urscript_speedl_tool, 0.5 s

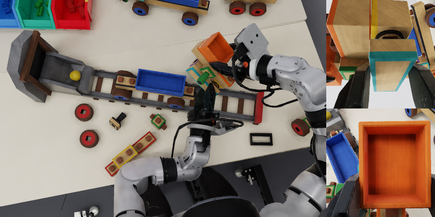R 131 601 268, -70 55 46, 62 15 77, 52. L 110 683 217, 17 -6 98, -39 91 12, 31. Camera 822, 0 97 23, 100 0 0

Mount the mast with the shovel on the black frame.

speedl(in_tool([0.000, -0.031, 0.004, 0.08, -0.01, 0.00]), a=5) # right
rq_move(221) # right
speedl(in_tool([0.003, -0.001, 0.000, 0.00, 0.02, 0.01]), a=5) # left
rq_move(255) # left
